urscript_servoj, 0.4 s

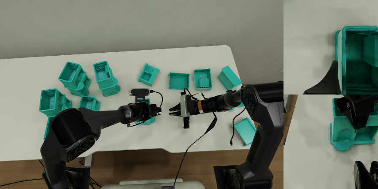R joints 5 125 -43 -91 -58 13, 274 -102 80, 2 86 -52, 100 -3 0, 13. L joints -52 118 -65 36 34 -82, 291 32 72, 34 1 -94, 1 -100 -1, 72. Camera 25 8 852, 40 3 -91, -1 -100 -4
servoj([0.0894, 2.1884, -0.7534, -1.5819, -1.0188, 0.2249]) # right
rq_move(223) # right
servoj([-0.8991, 2.0655, -1.1388, 0.6291, 0.5912, -1.4350]) # left
rq_move(72) # left

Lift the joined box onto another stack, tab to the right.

servoj([-0.9013, 2.0797, -1.1395, 0.6323, 0.5761, -1.4359]) # left
rq_move(76) # left
